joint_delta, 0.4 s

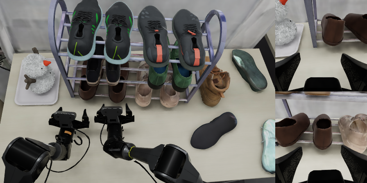R joints 58 120 -66 88 -54 -51, 376 4 109, 90 -4 -43, -2 -100 4, 92. L joints -28 113 -26 -26 -56 8, 372 189 76, 90 -6 -43, -9 -99 -5, 97. Camera -3 6 1046, 43 -10 -90, -5 -99 9

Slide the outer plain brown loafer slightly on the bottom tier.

R521476512531480482501 L500500500500500500501
